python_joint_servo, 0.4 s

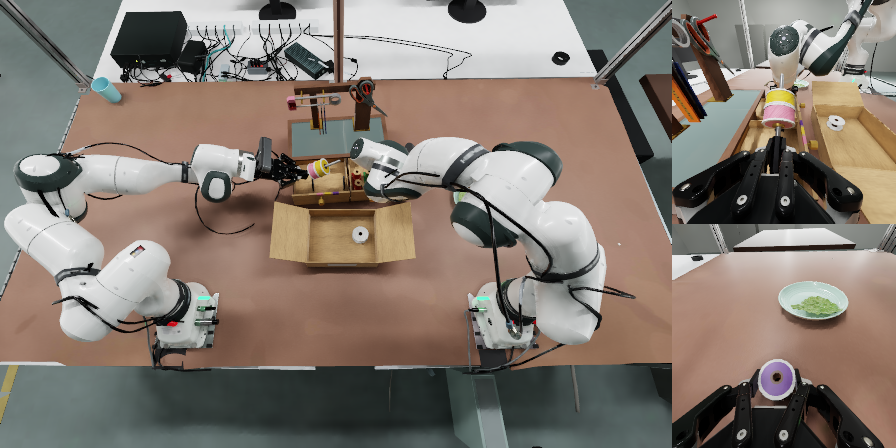R joints 64 40 -24 -108 -21 115 142, 460 -293 22, 6 -71 -70, -100 -8 0, 58. L joints 54 79 -65 -140 62 178 39, 432 134 128, 7 -90 -43, -100 -7 0, 18. Camera -110 8 1027, 37 1 -93, 0 -100 -1
right.servo_j([1.111, 0.700, -0.412, -1.888, -0.371, 2.007, 2.470])
right.gripper.move(0.058)
left.servo_j([0.945, 1.385, -1.126, -2.436, 1.089, 3.104, 0.689])
left.gripper.move(0.018)

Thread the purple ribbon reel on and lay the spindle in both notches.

right.servo_j([1.124, 0.553, -0.424, -1.923, -0.359, 1.955, 2.424])
right.gripper.move(0.017)
left.gripper.move(0.000)
